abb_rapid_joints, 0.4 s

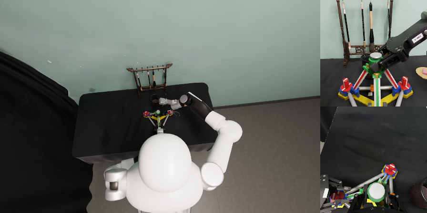R joints 83 34 -97 -71 57 9 52, 483 8 169, -3 79 -61, 100 4 0, 34. L joints -16 17 74 -102 -34 3 76, 405 9 103, 96 4 -26, 4 -100 0, 22. Camera 0 -2 1267, 44 0 -90, -5 -100 -2
T_ROB_R: MoveAbsJ [82.9,34.3,-97.3,-70.9,56.7,9.4,52.5], vmax, fine, tool0;
T_ROB_R: g_MoveTo 33.7;
T_ROB_L: MoveAbsJ [-16.2,16.6,74.1,-101.7,-33.8,3.1,75.9], vmax, fine, tool0;
T_ROB_L: g_MoveTo 21.9;

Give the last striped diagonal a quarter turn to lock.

T_ROB_R: g_MoveTo 0.0;
T_ROB_L: MoveAbsJ [-10.5,30.4,68.3,-113.8,-33.5,10.6,65.6], vmax, fine, tool0;
T_ROB_L: g_MoveTo 21.8;
